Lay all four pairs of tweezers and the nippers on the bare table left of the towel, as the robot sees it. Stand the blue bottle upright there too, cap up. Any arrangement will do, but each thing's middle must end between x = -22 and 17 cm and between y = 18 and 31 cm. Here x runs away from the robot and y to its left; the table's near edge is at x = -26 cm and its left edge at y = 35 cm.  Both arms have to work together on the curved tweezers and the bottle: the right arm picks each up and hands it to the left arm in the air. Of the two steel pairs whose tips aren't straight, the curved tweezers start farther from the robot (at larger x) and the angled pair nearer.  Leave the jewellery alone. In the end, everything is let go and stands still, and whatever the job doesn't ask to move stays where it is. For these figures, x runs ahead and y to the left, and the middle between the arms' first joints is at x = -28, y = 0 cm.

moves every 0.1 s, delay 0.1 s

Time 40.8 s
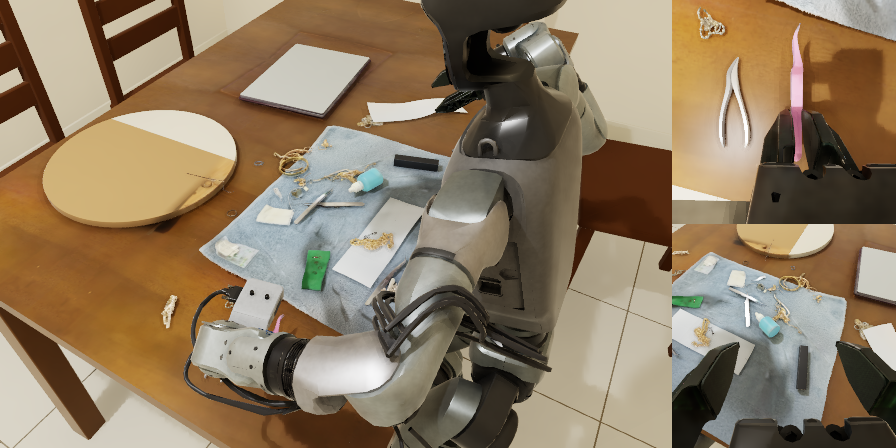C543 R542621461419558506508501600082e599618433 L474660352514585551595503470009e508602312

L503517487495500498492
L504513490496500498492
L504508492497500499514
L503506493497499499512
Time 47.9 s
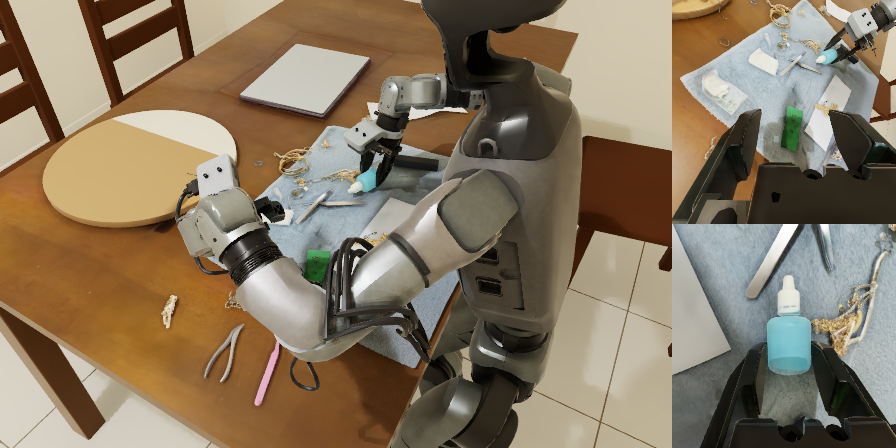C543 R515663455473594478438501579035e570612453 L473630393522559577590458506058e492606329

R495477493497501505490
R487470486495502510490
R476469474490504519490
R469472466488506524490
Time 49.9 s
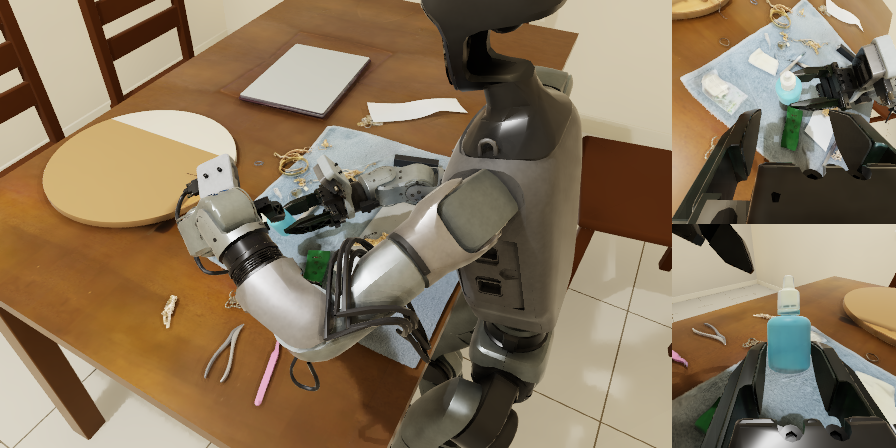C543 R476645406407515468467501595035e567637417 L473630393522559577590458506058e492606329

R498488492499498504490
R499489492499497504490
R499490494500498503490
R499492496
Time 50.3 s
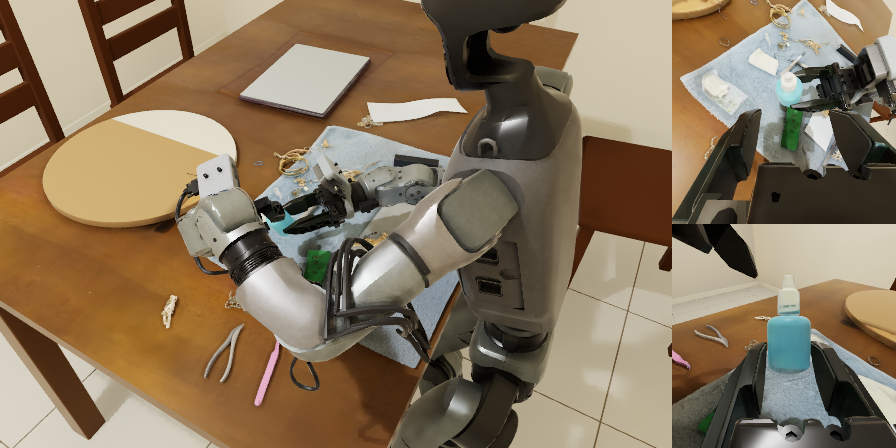C543 R476644405407513467466500594035e566637417 L473630393522559577590458506058e492606329

R500496498
hold
hold
hold
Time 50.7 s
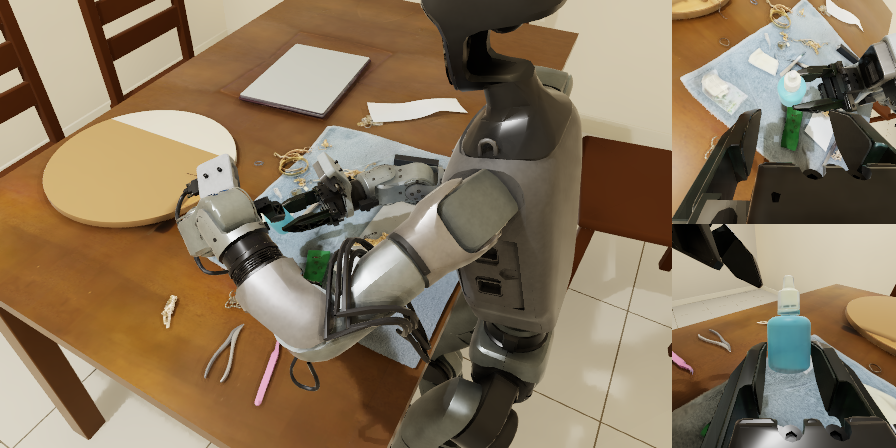C543 R476642404407512466466500594035e566637417 L473630393522559577590458506058e492606329

L502504505
L504508510
L506513517
L507516520
L507517520
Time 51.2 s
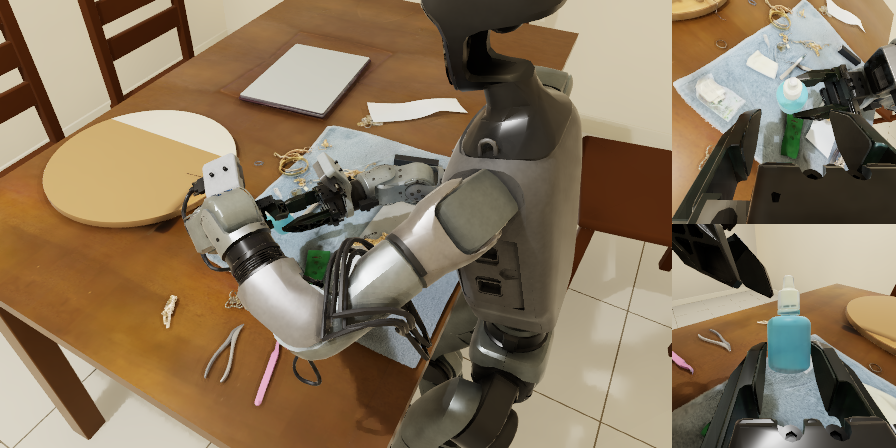C543 R476642404407512466466500594035e566637417 L475633397522559578590458506058e491609332

L506515519
L504513515
L503510512
L501507508
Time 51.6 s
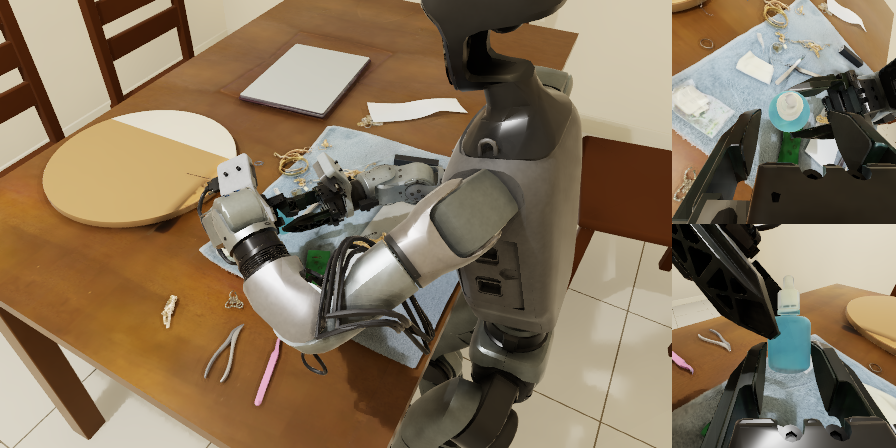C543 R476642404407512466466500594035e566637417 L477638404524559578590457506058e491613336

L500505505
L499502503500500501462
L499501502500500501462
L500500501500501501476
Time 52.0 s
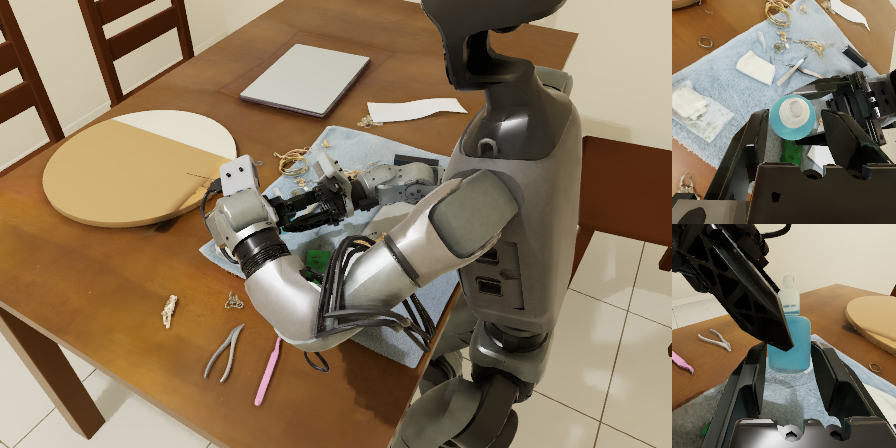C543 R476642404407512466465500594035e566637417 L477640405522560577590457507039e491614337

L503499502501501500487
L503499502501501500487
L503499502501501500487
L502499501
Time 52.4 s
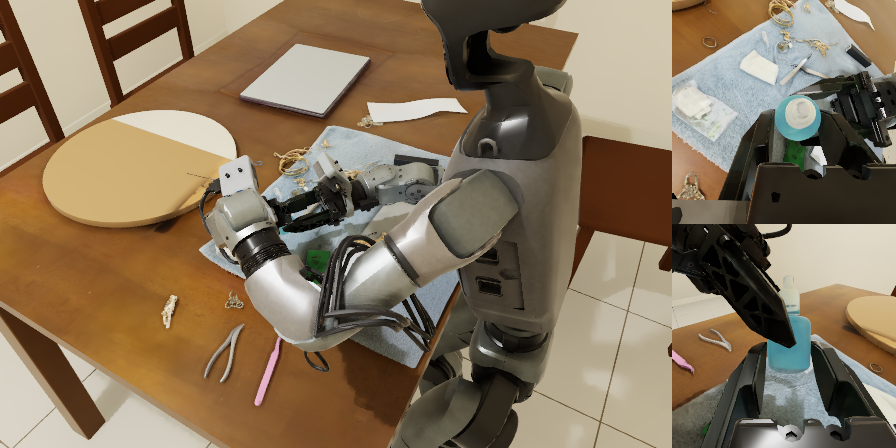C543 R476642404407512466465500594035e566637417 L477640405522560577591458507034e491614337

L502499501
L502499501
L502499501
L502499501
L502499501
L502499501
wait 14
R500500500499500500519
R500500500499500500519
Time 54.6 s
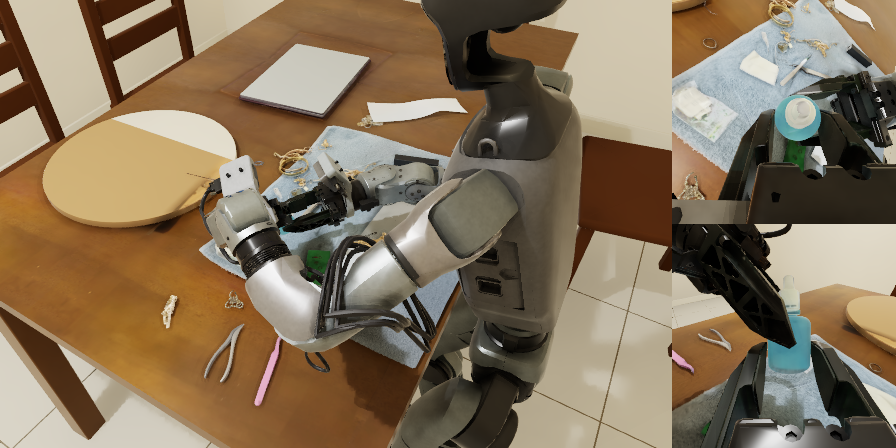C543 R476642404407512466465500594037e566637417 L477640406523559577590458506034e491614337

R500500499500500500513 L496501499
L489504495497496503490
L491504496497497502490
L494502497
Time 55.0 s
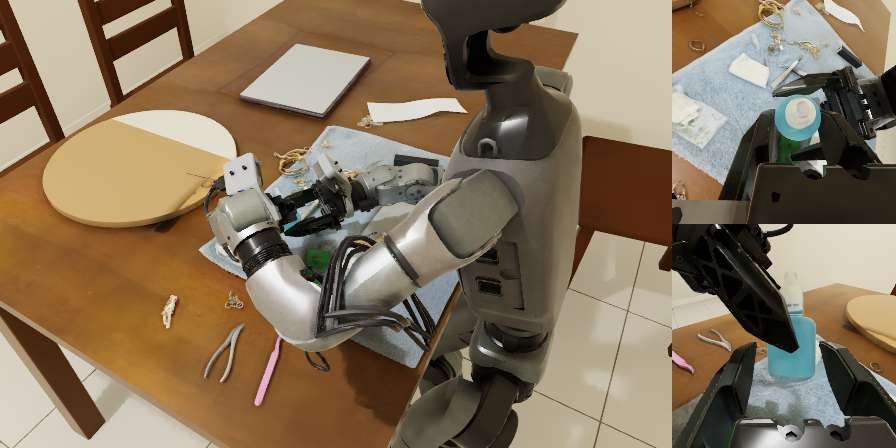C543 R476642404407512466466500594053e566637417 L479639406525558578590456504034e491614338

L496502498
R509498504 L499502499
R518497507
R529499517501501496500
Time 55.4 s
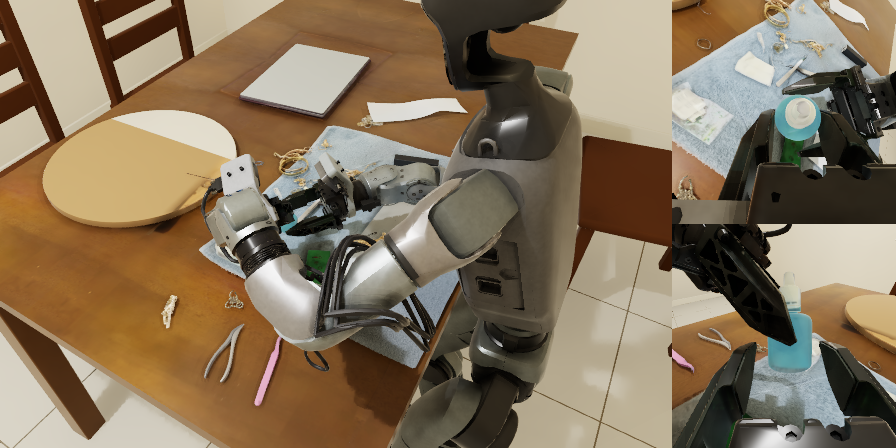C543 R478642404407512466466500594053e568636417 L478640406523559577590457506034e491614338

R535501527501503492500
R537507541503507482500 L491503490499497503490
R536513551504510475500 L483505479497494506490
R535519556505512469500 L471508466495490511490
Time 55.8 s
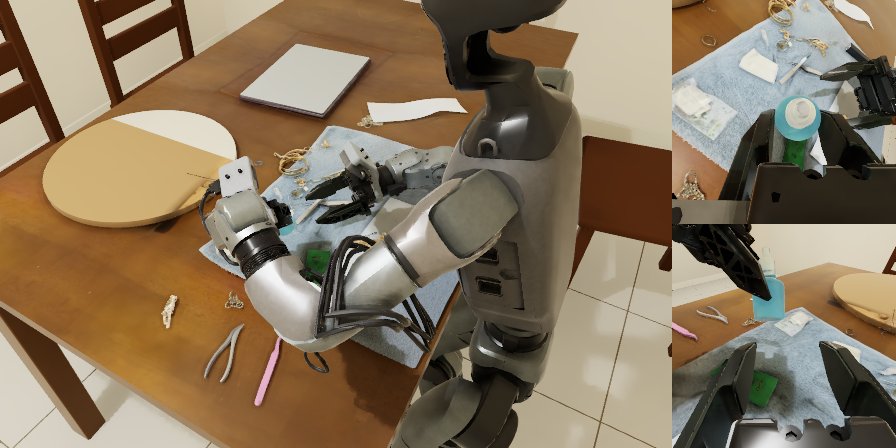C543 R489644415408527472471501596053e577635421 L476641403520561576591459509034e492613336

R535525559506513465500 L463507460494488514490
R530524553506513466475 L457508453493486517490
R528525546505513467475 L455508451492486517490
R522521532503511475484 L453509450492486517490
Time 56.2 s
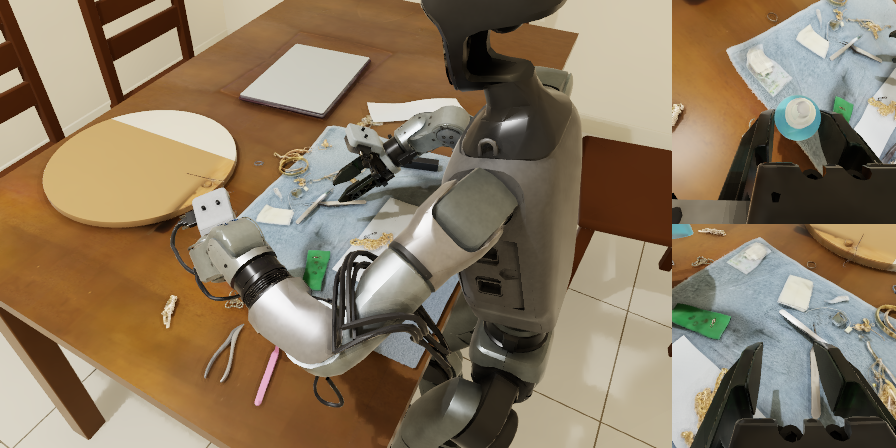C543 R500652433423562487484501599035e575632431 L463646387499571571593475527034e495611327

R517517522502509482500 L453510451493486517490
R510511513501506490500 L459516455494489514490
R505505509501503495500 L463519461496491512490e506510498
R503502507501502498500 L473522471498495508490e503513504
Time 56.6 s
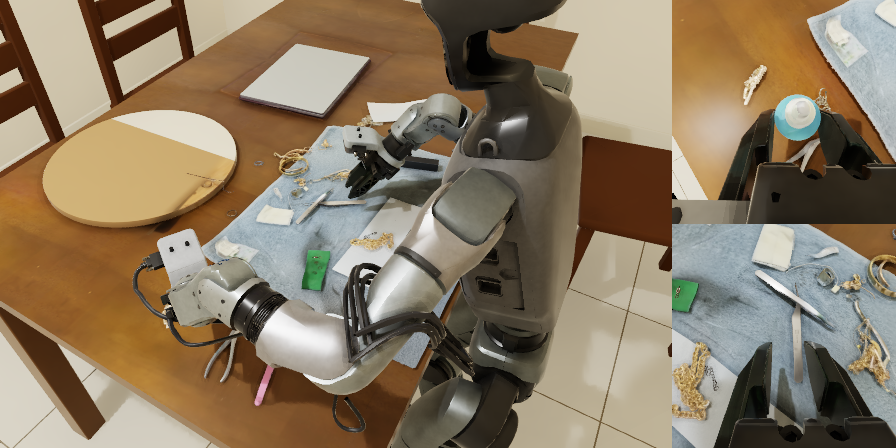C543 R504656438435576493491501600026e571630436 L449652371476574562590494542034e498610322

R502501507 L482525479499497504490
R501501506 L489519486
R501501506 L495518492
R501500505 L499512496
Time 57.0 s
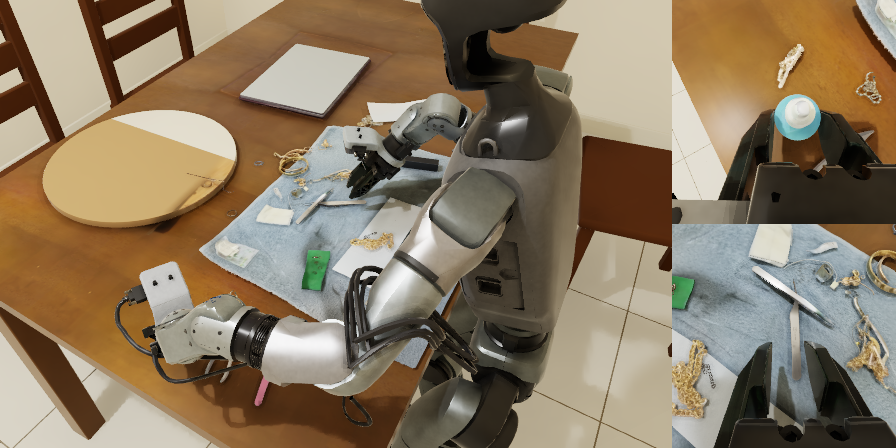C543 R505657439436577494492501600026e571630436 L442659364469574560589499546034e499614324

R500499504 L500508498
R500499503 L501504499
R500499502 L502504499
L502503499
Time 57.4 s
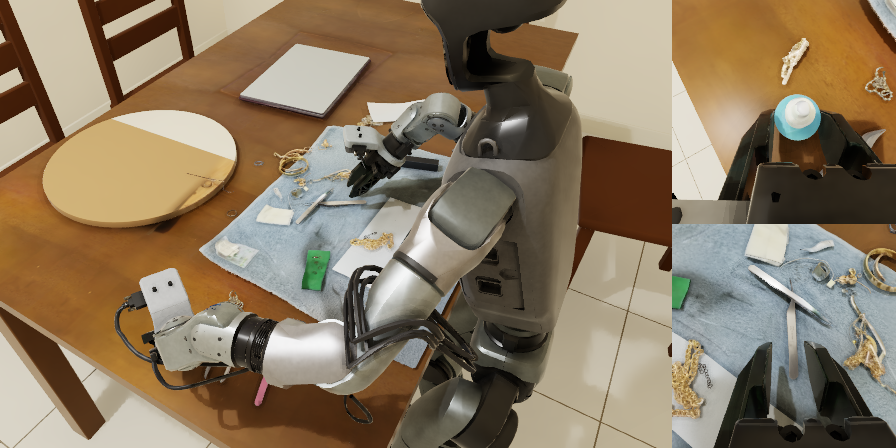C543 R505657440436577495493501600026e571630436 L442661364469573561589500546034e499615325

L502503498
L502504498
L502503499
L502503499
L502503499
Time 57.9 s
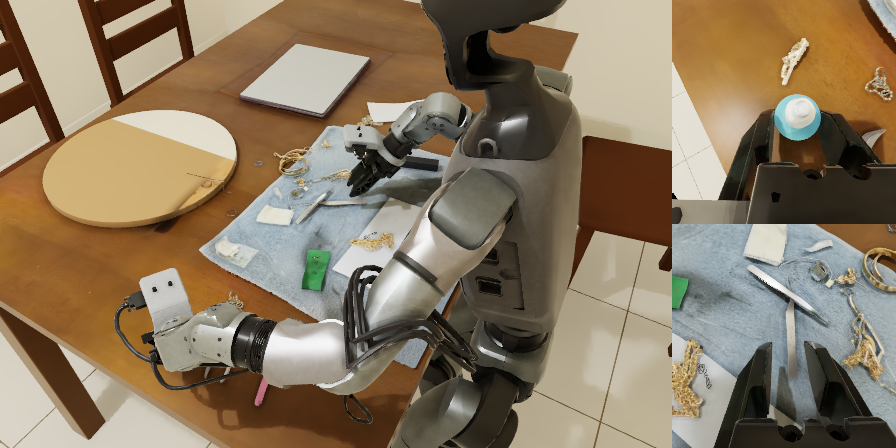C543 R505657440436577495493501600026e571630436 L442661364469573561589500546034e499615325

L502503499
L502503499
L502503499
L502503499
L502503499
L502503499499500499527
L502502499499500499527
L499499500500500500517
L496494502
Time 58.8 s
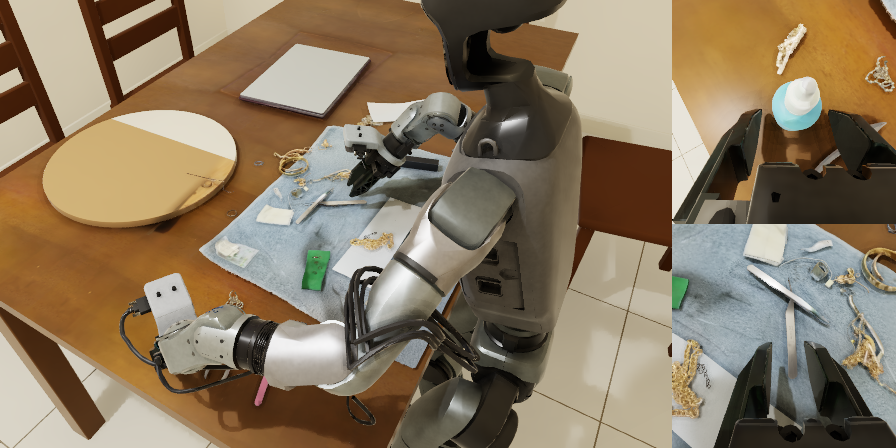C543 R505657440436577495493501600026e571630436 L443663363471575559589498546058e499615325

L496494501
L497496501
L497496501
L500492496
